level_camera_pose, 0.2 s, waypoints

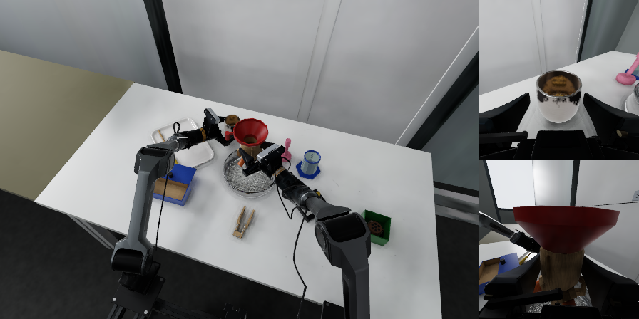R 34 745 581, -60 -1 80, 80 0 60, 64. L -45 888 796, 80 27 53, 55 1 -83, 98. Camera 928, 0 82 58, 100 1 0
R508686395440499580580500560064 L489722449580527553555501417098

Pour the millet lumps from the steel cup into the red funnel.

R508686395440499580580500560052 L490722450580528554556500417100
